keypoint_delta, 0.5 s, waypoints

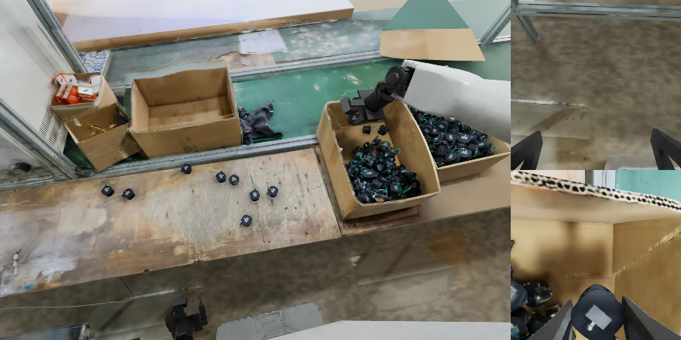R 326 646 585, -26 94 21, -19 -27 94, 38. L -255 1052 42, -15 72 68, 98 0 21, 89. Base. Head -12 58. Camera 837, -1 86 51, 100 1 0

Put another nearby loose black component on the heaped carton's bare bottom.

R535556531495491537510512465 L500500500 B500500500
